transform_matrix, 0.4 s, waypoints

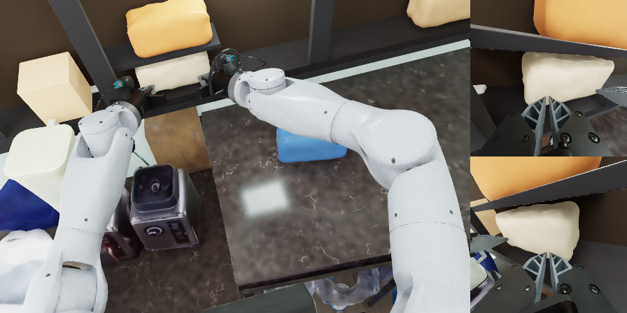R 732 -14 232, 80 52 -32, 48 -86 -19, 3. L 731 116 232, 87 -36 -35, -33 -93 14, 5. Camera -14 3 876, 59 -6 -81, -23 -97 -10
right matrix: 0.371 0.479 0.796 0.732 0.001 -0.857 0.516 -0.014 0.929 -0.191 -0.318 0.232; gripper: 0.003
left matrix: 0.374 -0.333 0.866 0.731 0.003 -0.933 -0.360 0.116 0.928 0.137 -0.348 0.232; gripper: 0.005

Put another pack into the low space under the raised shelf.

right matrix: 0.373 0.479 0.795 0.722 -0.001 -0.857 0.516 -0.015 0.928 -0.193 -0.319 0.233; gripper: 0.002
left matrix: 0.370 -0.333 0.867 0.723 0.004 -0.933 -0.360 0.116 0.929 0.137 -0.344 0.234; gripper: 0.004
